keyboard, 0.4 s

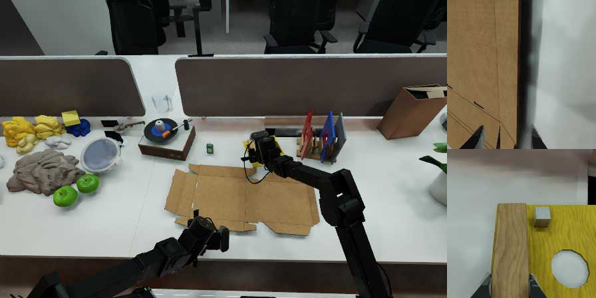R 127 774 662, -19 59 79, 97 0 24, 26. L -91 760 306, 8 78 62, -5 63 -78, 30. Camera 819, -1 75 66, 100 2 0

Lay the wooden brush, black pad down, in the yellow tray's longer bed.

R> x26 L> a1 w1 x1
